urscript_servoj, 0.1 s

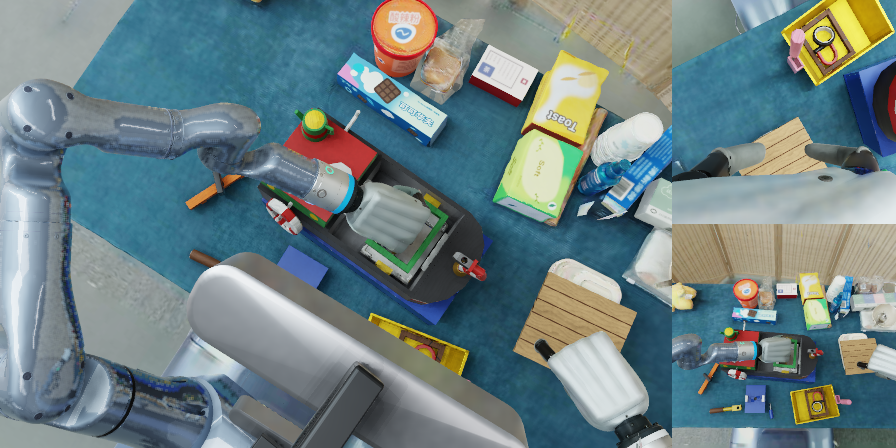R joints 56 -38 -21 -85 -122 73 22, 343 -277 240, -16 6 -99, 36 93 0, 35, tips -15 100 119, -28 132 136, -31 81 85, -49 78 81, -63 79 64. L joints -69 -66 -23 -89 148 22 -21, 402 44 174, 7 10 -99, -1 -99 -10, 8, tips 14 102 110, 35 115 131, 29 80 71, 47 78 67, 63 84 55. Camera 216 14 1083, 14 10 -99, 58 -82 0
servoj([0.9732, -0.6695, -0.3673, -1.4915, -2.1261, 1.2806, 0.3859]) # right
rq_move(162) # right
set_thumb([-0.015, 0.100, 0.119]) # right
set_index([-0.028, 0.132, 0.136]) # right
set_middle([-0.031, 0.081, 0.085]) # right
set_ring([-0.049, 0.078, 0.081]) # right
set_little([-0.063, 0.079, 0.064]) # right
servoj([-1.2050, -1.1452, -0.3952, -1.5558, 2.5830, 0.3902, -0.3677]) # left
rq_move(233) # left
set_thumb([0.014, 0.102, 0.110]) # left
set_index([0.035, 0.115, 0.131]) # left
set_middle([0.029, 0.080, 0.071]) # left
set_ring([0.047, 0.078, 0.067]) # left
set_little([0.063, 0.084, 0.055]) # left

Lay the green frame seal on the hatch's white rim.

rq_move(144) # right
set_thumb([-0.015, 0.100, 0.118]) # right
set_index([-0.028, 0.131, 0.136]) # right
servoj([-1.1943, -1.1812, -0.3969, -1.5347, 2.5859, 0.3864, -0.3469]) # left
rq_move(255) # left
set_thumb([0.014, 0.102, 0.111]) # left
